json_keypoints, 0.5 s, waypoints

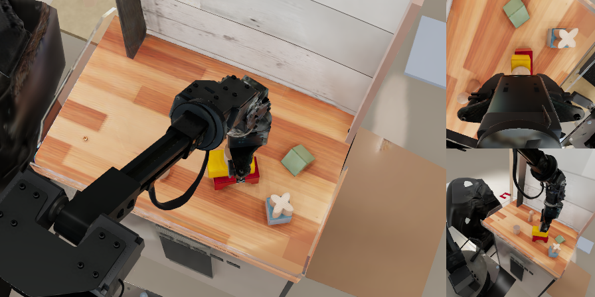R 274 -56 86, 0 -1 -100, -87 -49 0, 45. Camera 9 -152 867, 32 13 -94, 39 -92 0
{"arm": {"points": [273.6, -55.0, 206.2, 302.3, -39.9, 86.3, 246.0, -71.7, 86.2]}}

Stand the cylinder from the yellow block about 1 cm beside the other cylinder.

{"arm": {"points": [274.1, -55.5, 213.3, 292.8, -46.9, 93.5, 258.5, -66.1, 93.2]}}
